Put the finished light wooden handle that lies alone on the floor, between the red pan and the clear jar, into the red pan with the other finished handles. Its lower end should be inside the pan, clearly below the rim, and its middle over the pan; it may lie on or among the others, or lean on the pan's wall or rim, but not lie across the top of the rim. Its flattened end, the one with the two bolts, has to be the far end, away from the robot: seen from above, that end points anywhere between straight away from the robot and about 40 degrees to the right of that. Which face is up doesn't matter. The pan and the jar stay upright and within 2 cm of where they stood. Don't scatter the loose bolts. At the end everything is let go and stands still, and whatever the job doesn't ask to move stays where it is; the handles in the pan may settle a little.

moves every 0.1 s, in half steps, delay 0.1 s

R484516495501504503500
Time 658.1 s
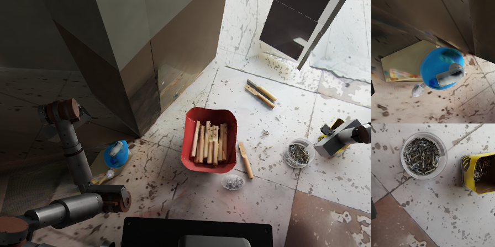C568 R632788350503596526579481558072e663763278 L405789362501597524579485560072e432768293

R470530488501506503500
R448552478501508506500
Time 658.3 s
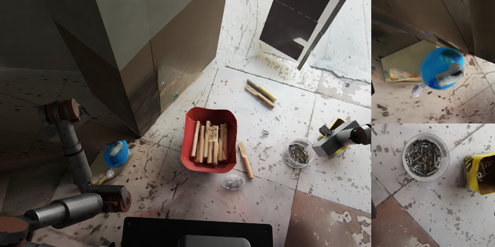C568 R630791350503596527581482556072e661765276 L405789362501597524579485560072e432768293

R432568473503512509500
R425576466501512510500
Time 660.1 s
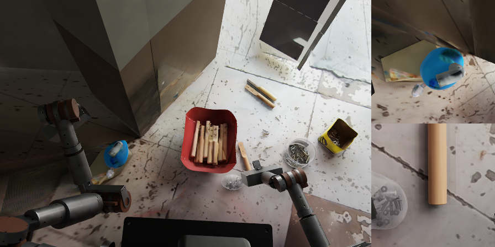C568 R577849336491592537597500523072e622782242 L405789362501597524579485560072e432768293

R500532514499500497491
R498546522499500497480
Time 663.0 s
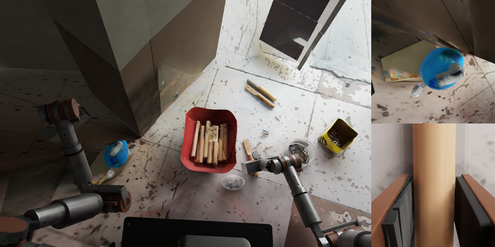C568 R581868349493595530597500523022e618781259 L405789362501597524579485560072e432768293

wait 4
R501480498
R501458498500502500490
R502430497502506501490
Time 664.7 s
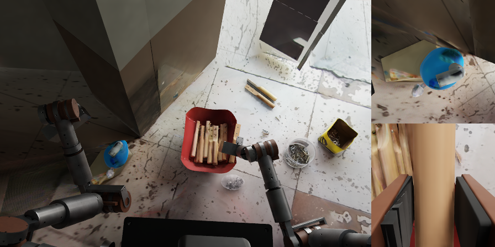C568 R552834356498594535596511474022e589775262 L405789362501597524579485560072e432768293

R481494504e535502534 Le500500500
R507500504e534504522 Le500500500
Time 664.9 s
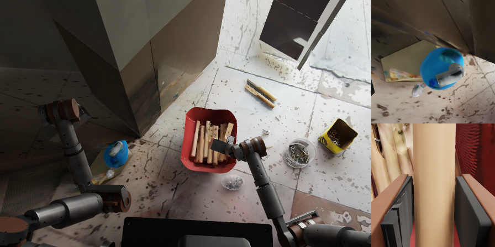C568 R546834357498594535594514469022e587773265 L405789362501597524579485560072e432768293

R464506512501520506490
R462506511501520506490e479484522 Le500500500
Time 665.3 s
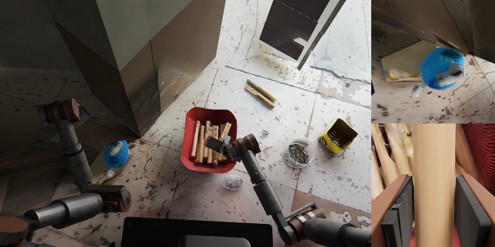C568 R541834358499593536591516461022e586771269 L405789362501597524579485560072e432768293

R464506512501520503490e477480525 Le500500500
R454524509501508503490
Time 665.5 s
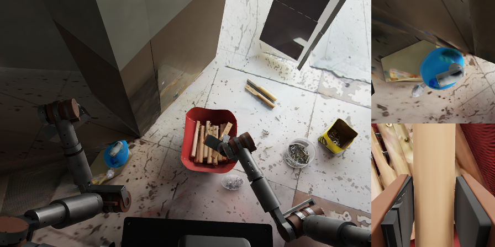C568 R538836360501594535587517454022e585770272 L405789362501597524579485560072e432768293

R447550520501512503490
R452556512499508502490
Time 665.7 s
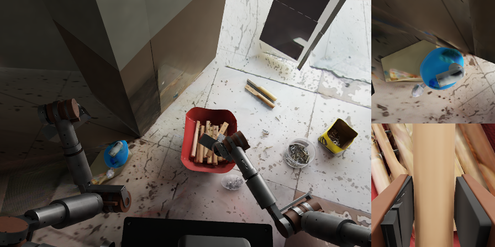C568 R533840361502593536585518450022e582767275 L405789362501597524579485560072e432768293

R470560507e489472543
R483546504e503480540
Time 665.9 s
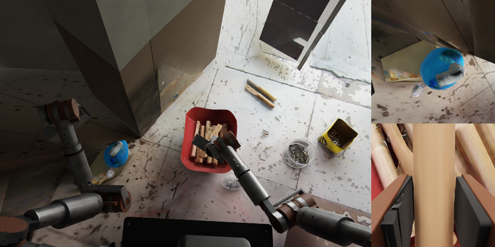C568 R528846362501594535584518448022e578764279 L405789362501597524579485560072e432768293

R497534505
R496524502502502501490
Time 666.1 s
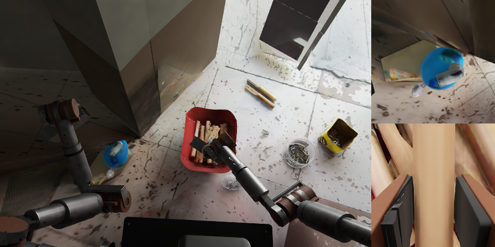C568 R527851362502594535584518448022e578761283 L405789362501597524579485560072e432768293

R496516502
R499508502e503492514
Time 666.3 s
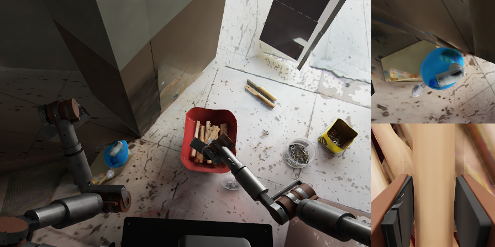C568 R526854362502593536583519448022e577760284 L405789362501597524579485560072e432768293

Re507496512
hold
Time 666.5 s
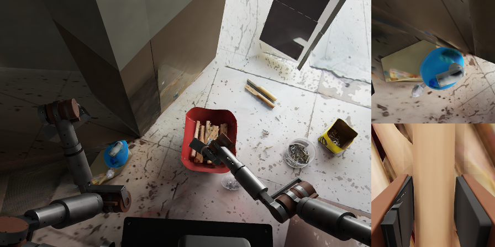C568 R526854362501593536583519448022e577760285 L405789362501597524579485560072e432768293

hold
hold
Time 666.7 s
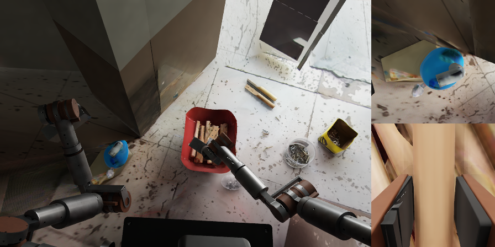C568 R526854363501593536583519448022e578760285 L405789362501597524579485560072e432768293

hold
R500500500500500500515
R500500500500500500515
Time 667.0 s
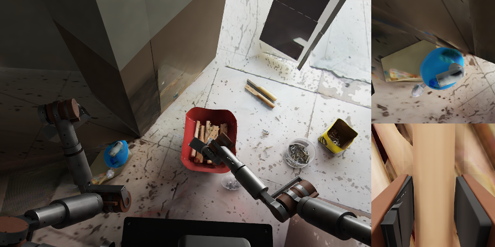C568 R526854363501593536583519448026e578760285 L405789362501597524579485560072e432768293

R500500500500500500508
hold
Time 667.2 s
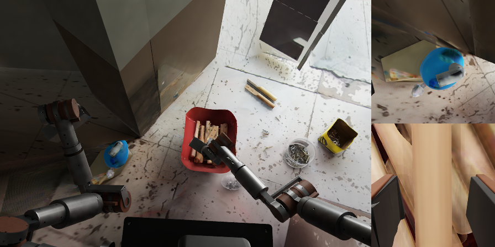C568 R526854363501593536583519448038e578760285 L405789362501597524579485560072e432768293

hold
hold
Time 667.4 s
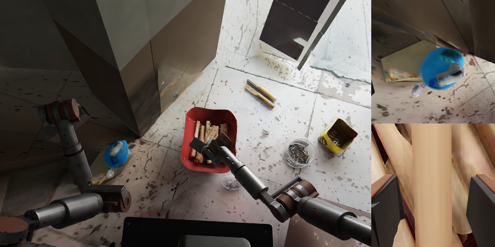C568 R526854363501593536583519448038e578760285 L405789362501597524579485560072e432768293

R500484493
R499470487
R499448480500500500509
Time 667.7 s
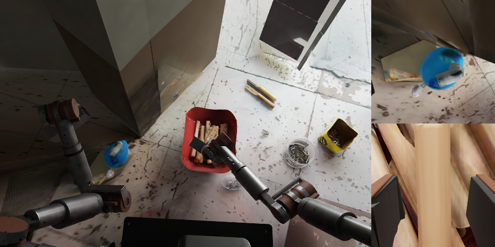C568 R526852362501593536583519448038e579761284 L405789362501597524579485560072e432768293

R500430471500500500509
R498424470500498500520e534522488
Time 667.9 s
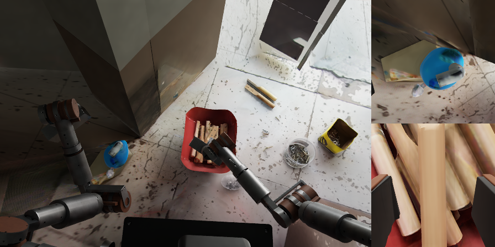C568 R526845360502593536583519447045e581764281 L405789362501597524579485560072e432768293

R498422470500498500518e533514500
R500438481502500501512
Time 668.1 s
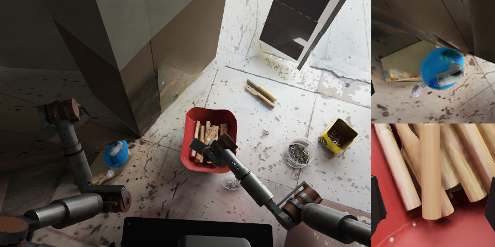C568 R526836356502594535583518448062e584766280 L405789362501597524579485560072e432768293

R499456487502500501509
R499478490
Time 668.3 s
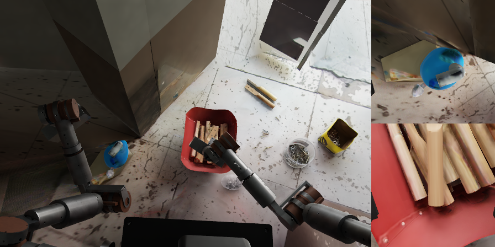C568 R526830354501593536583519448071e585767279 L405789362501597524579485560072e432768293

R499496497e507498507
Re508498510
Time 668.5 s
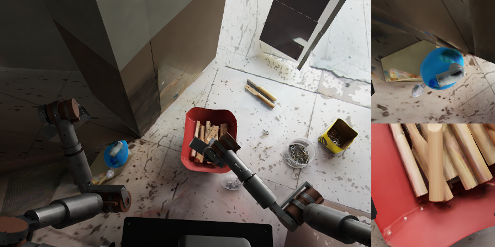C568 R526828353501593536583519448072e586767279 L405789362501597524579485560072e432768293

hold
hold
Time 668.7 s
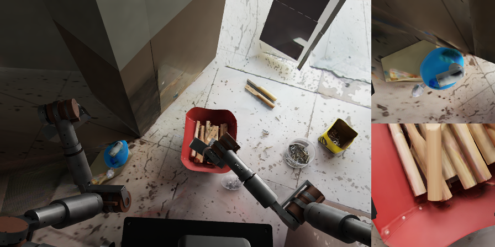C568 R526828353501593536583519448072e587767280 L405789362501597524579485560072e432768293

hold
hold
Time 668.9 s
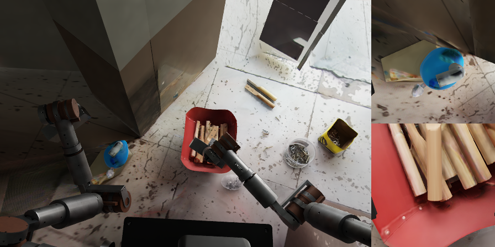C568 R526828353501593536583519448072e587767280 L405789362501597524579485560072e432768293

hold
hold
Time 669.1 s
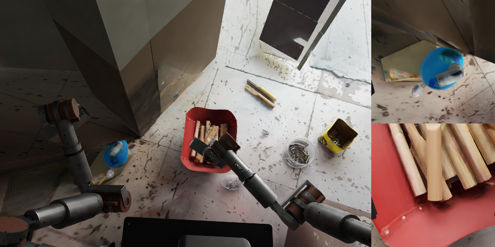C568 R526828353501593536583519448072e587767280 L405789362501597524579485560072e432768293

hold
hold
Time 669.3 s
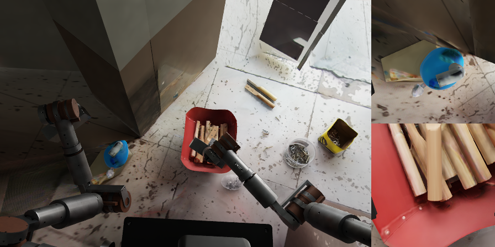C568 R526828353501593536583519448072e587767280 L405789362501597524579485560072e432768293

hold
hold
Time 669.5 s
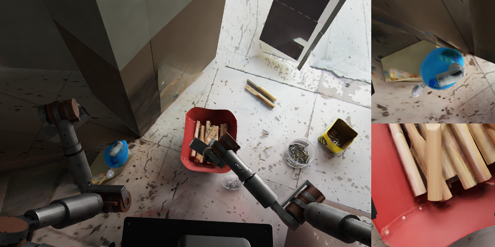C568 R526828353501593536583519448072e587767280 L405789362501597524579485560072e432768293

hold
hold
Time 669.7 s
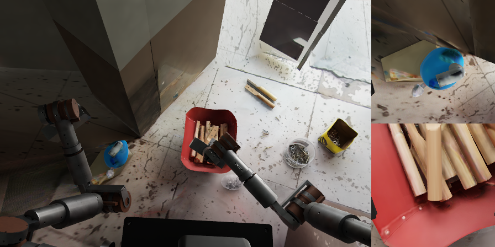C568 R526828353501593536583519448072e587767280 L405789362501597524579485560072e432768293

hold
hold
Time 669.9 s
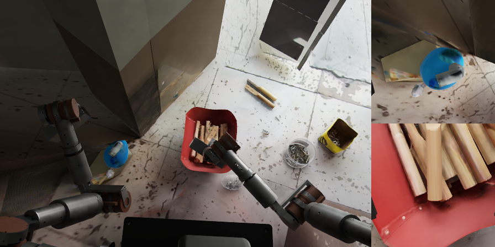C568 R526828353501593536583519448072e587767280 L405789362501597524579485560072e432768293

done
